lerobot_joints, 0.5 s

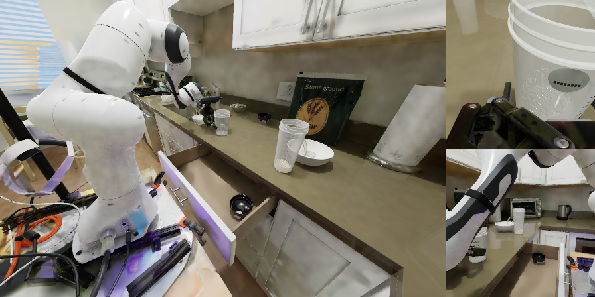R joints 32 44 10 -89 -53 81 -34, 534 186 541, 6 -91 -41, -100 -8 4, 84. Camera 35 -418 855, 55 66 -51, 77 -64 0
{"j1.pos": 32.3, "j2.pos": 44.1, "j3.pos": 10.3, "j4.pos": -89.5, "j5.pos": -53.0, "j6.pos": 80.8, "j7.pos": -33.9, "grip.pos": 96}

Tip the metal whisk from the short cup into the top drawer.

{"j1.pos": 32.1, "j2.pos": 41.8, "j3.pos": 10.0, "j4.pos": -93.0, "j5.pos": -52.9, "j6.pos": 83.2, "j7.pos": -31.5, "grip.pos": 41}
